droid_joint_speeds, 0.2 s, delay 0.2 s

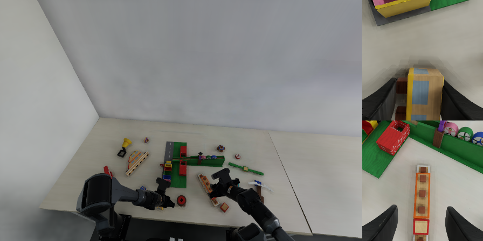R joints 28 51 -25 5 32 -7, 197 -182 168, 51 29 -81, 51 -86 1, 50. L joints -67 97 -27 40 16 -93, 136 88 21, 24 -8 -97, -28 -96 1, 42. Camera -93 -7 906, 69 4 -72, 10 -99 3

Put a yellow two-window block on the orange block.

[-0.03, 0.16, -0.22, 0.07, 0.17, 0.33, 0.40, 0.02, -0.27, -0.18, -0.38, 0.25, 0.65, 1.00]
